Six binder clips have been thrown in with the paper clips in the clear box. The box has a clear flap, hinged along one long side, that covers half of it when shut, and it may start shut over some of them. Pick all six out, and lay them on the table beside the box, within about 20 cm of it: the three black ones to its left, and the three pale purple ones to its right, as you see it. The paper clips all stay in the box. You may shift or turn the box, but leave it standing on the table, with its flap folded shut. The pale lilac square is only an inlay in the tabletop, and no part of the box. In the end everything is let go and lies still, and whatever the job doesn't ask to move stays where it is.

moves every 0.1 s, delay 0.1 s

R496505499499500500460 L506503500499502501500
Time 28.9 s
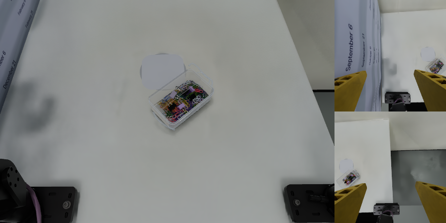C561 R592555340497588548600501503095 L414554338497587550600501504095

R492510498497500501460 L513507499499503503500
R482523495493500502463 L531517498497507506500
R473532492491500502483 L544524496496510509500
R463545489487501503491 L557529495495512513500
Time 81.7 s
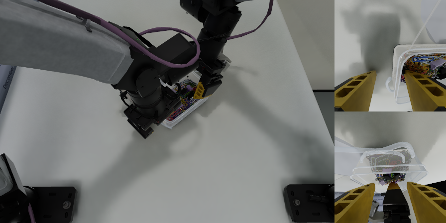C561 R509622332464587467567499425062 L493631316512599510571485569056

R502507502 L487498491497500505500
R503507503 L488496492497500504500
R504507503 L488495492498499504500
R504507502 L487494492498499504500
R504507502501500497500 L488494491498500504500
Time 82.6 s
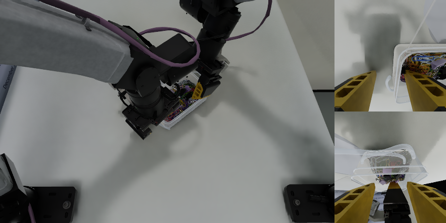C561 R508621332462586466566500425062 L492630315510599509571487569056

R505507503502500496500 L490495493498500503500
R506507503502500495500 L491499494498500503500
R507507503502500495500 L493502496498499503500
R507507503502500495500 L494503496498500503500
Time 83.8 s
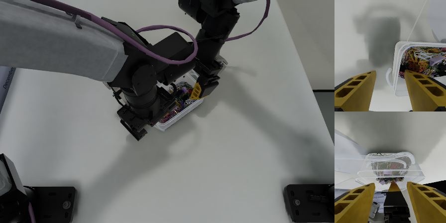C561 R507621332461586466567501426062 L489629313507599507571490569056

R508507503502500494500
R508507503502500494500
R508507503502500495500 L499500500
R509507503502500494500 L498499501501500500500
R509507503501500494500 L496498500501500501500
R508507503502500494500 L495497500
R509507503502500494500 L494496500501500502500
R509507503502500494500 L492495499501500503500
R509507503502500494500 L491496499501500504500
R509507503502500494500 L489496498501500505500
R509507503502501494500 L489496498501500505500
R509507503502501494500 L489496498501500505500
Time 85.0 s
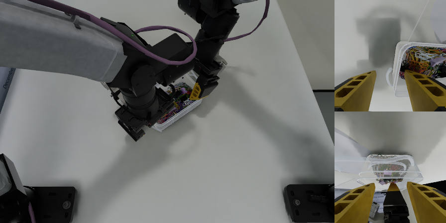C561 R506621332461585466567501426062 L488629313505600507571491569056

R510507503502501494500 L490496498500499504500
R510507503502500494500 L490496498500499504500
R510507503502500494500 L492496499
R510507503502500494500 L493496498
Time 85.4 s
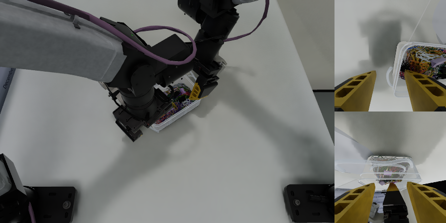C561 R506621332461585466567501426061 L486629313503600507572493570056

R510507503502500494500 L494496498
R510507503502500494500 L495496499
R510507503502500494500 L495496499
R511507503502500493500 L496497499
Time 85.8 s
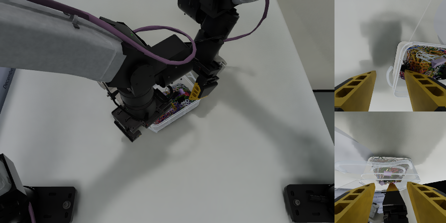C561 R506621332460585466567501426061 L485628312501600507572494570056

R510507503502500494500 L498497499
R510507503502501494500
R510507503502501494500
R510507503501500494500
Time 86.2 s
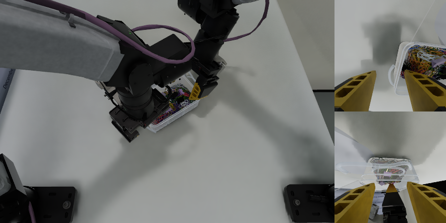C561 R506621332460585466567501426061 L484628312500600507571495570056

R510507503501501494500 L502500502
R510507503502500494500 L502500502
R510507503502501494500 L502500502
R510507503501501494500 L502500501
R510507503502500494500 L502500501
R510507503502500494500 L502500501
R510507503502501494500 L502500502
R510507503501500494500 L502500502
R510507503501501494500 L502501501
R510507503502501494500 L502501501
R510507503502500494500 L502501502
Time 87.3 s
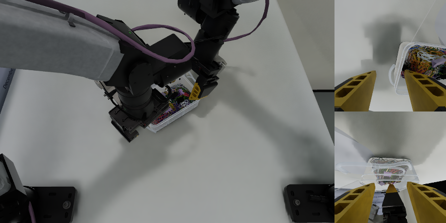C561 R506621332460585466567501426061 L484627312499600507571496570056

R510507503502500494500 L502501502
R510507503501501494500 L502501501
R510507503502501494500 L502501501
R510507503502500494500 L502501501
R510507503502500494500 L500500501
R510507503502501494500 L498500500500501501500
R510507503501501494500 L497499499
R510507503501500494500 L496499498
R510507503502501494500 L494499498500500502500
R510507503502501494500 L493498497499500503500
R510507503501500494500 L492498496499500503500
R510507503501500494500 L491498496499500504500
R510507503502500494500 L490497496499500504500
R510507503501501494500 L489497495499501504500
R510507503501501494500 L490497495499501504500
R510507503502500494500 L490497495499500504500
R510507503502500494500 L490497496499500504500
R510507503501501494500 L489497496499500504500
R510507503501501494500 L490497496499500504500
R510507503502500494500 L490498495499500504500
R510507503502500494500 L493499496499500503500
R510507503502501494500
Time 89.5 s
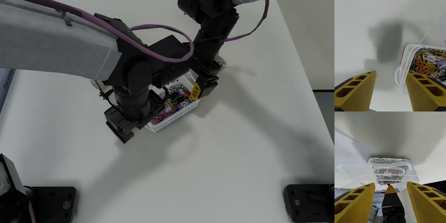C561 R506621332460585466567501426061 L481627311495600505571500570056

R511507503502501493500
R511507503502501493500
R508507502502501493500
R506507502501501493500 L502500501
R503506501502501493500 L502499502501500498500
R502505501502501493500 L503498502
R502502502502502494500 L504497504502500497500
R503498502501502494500 L507496505503501496500
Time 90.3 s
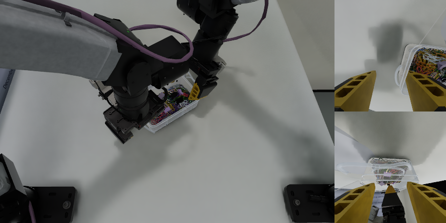C561 R506621331461585466567501426061 L481627311494600506571500570056

R502496501501503495500 L510496508505500495491
R500493501501505496500 L514496511506500494490
R496493498500506497500 L515496514507500493485
R493493496500508498500 L516497515507500493490
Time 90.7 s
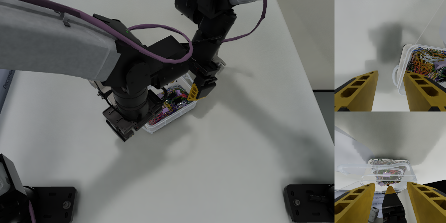C561 R505621331462586466565499424061 L480627311494600508571499570045

R490494494500508499500 L516497514507500493495
R488495492501508500500 L517497513506500492500
R489496493501506501500 L518497513506500492500
R490498493501504501500 L519496513506500491500
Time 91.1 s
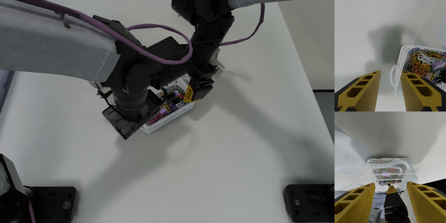C561 R503621330460586469560499420061 L480627312493599509571499570038

R493500495 L520496513506500491500
R495501495 L519496513505500491500
R496501495 L520496513505500491500
R497501494 L520496513505500491500
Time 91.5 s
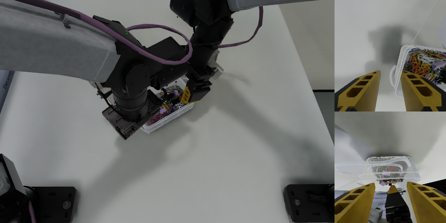C561 R502621330459586470557499418061 L480627312493599509571499570038

R497501494 L519496512505500492500
R497501494 L517496510505500492500
R497501494 L514496508504500494500
R497501494 L510496506502500496500
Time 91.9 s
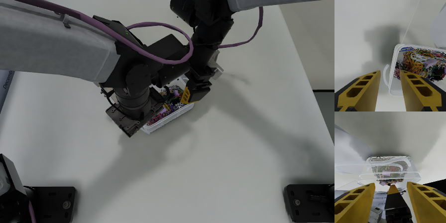C561 R502621330459586470557499418061 L482627314497599513571493570038

R497501494 L505497503
R497501494 L503497502
R497501494 L502498500
R497501494
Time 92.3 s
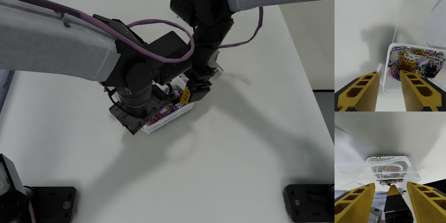C561 R502621330459586470557499418061 L484626315500599514571490570038

R497501494
R497501494
R497501494 L499500498
R497501494 L499500498
R497501494 L498500498
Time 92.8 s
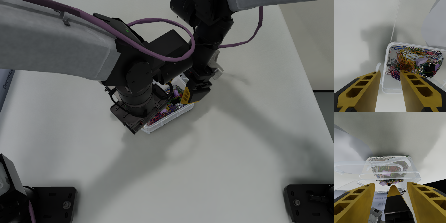C561 R502621330459586470557499418061 L485626315501599514571490570038

R497501494
R497501494
R497501494
R497501494
